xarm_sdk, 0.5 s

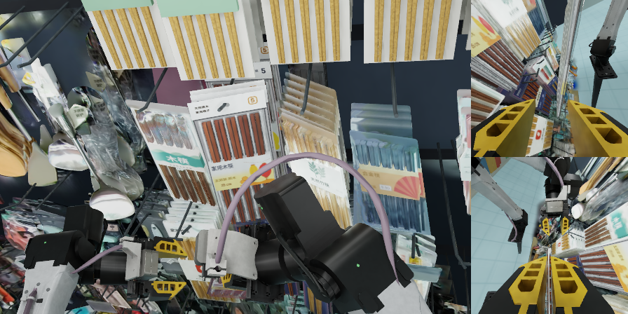R 105 -16 1173, 18 80 -57, 92 7 39, 3. L 164 106 1067, 27 -89 -36, -92 -13 -38, 44. Camera -248 -204 1743, 69 26 -67, 19 -96 -18
right.set_servo_cartesian([105.0, -16.2, 1172.5, 145.8, -46.5, 120.4])
right.set_gripper_position(26)
left.set_servo_cartesian([164.3, 105.6, 1067.3, -133.1, -58.6, -124.3])
left.set_gripper_position(398)

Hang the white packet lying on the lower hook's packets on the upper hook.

right.set_servo_cartesian([106.6, -12.2, 1177.0, 144.0, -45.8, 123.8])
right.set_gripper_position(0)
left.set_servo_cartesian([156.2, 107.0, 1049.2, -132.6, -56.8, -125.7])
left.set_gripper_position(403)
